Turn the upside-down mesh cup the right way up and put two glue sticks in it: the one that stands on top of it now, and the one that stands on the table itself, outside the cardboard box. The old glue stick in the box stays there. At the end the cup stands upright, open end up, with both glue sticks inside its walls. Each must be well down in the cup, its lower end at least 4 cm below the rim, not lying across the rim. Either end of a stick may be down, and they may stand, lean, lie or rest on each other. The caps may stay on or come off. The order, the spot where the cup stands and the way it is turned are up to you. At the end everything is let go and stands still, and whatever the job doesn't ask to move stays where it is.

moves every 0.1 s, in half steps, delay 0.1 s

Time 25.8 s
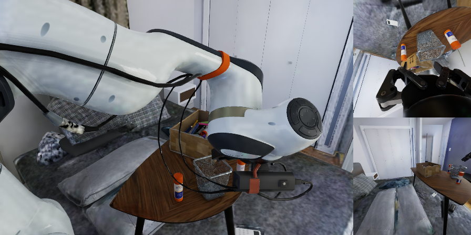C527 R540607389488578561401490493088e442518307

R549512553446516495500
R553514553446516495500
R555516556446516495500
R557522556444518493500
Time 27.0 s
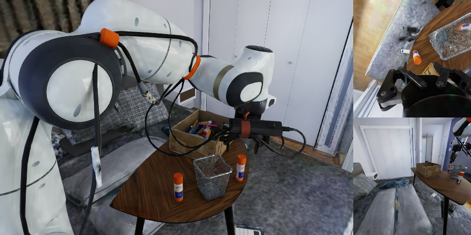C527 R551617406499600508401498513088e461522326

R510512501486504499500
R508512499486504497500
R508512499486504497500
R506508499488504497500
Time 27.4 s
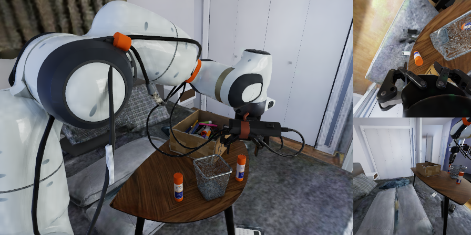C527 R552620406499600504401498514088e463523329

R506502501490504497500
R506496499492504497500
R504494498492502497500
R504492496494502497500
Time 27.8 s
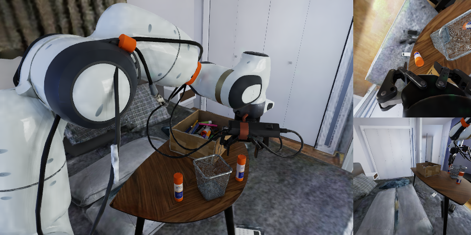C527 R552621407499600503401499515088e464524329

R504492496494502497500
R502494498494502497500
R502496498
hold
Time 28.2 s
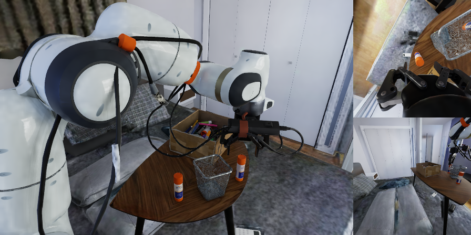C527 R553620407500600500401500516088e464524330

hold
hold
hold
hold
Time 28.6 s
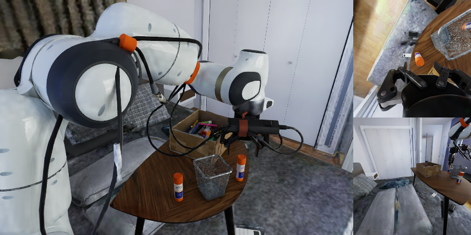C527 R553620406500600500401500516088e464524330

hold
hold
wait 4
R500518498500500500460
R500538498500500500460
